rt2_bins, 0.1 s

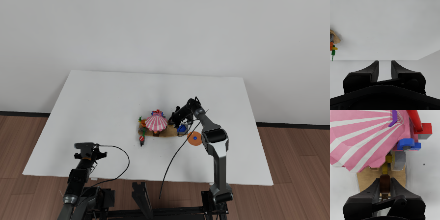R 427 -80 87, 5 50 -86, 100 -9 0, 16. L 215 314 175, 80 7 -59, -7 100 2, 20. Camera -156 -22 1053, 57 -2 -82, 1 -100 3

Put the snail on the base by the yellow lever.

0 128 128 128 128 128 128 176 128 128 128 128 128 128 202
